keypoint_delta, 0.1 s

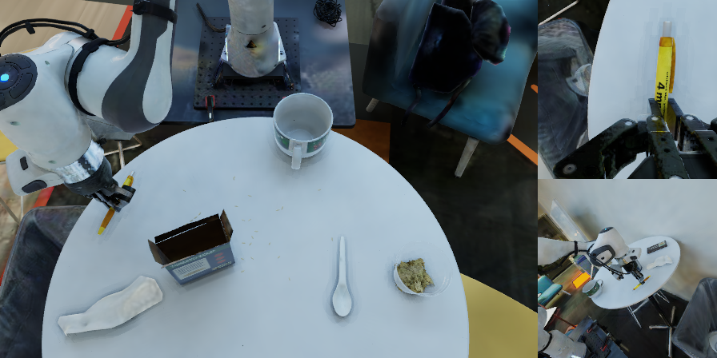R -292 682 290, 0 100 0, 95 0 -32, 11. Camera 725, 0 89 45, 100 0 0

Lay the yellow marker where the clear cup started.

R501500499511499497490499504
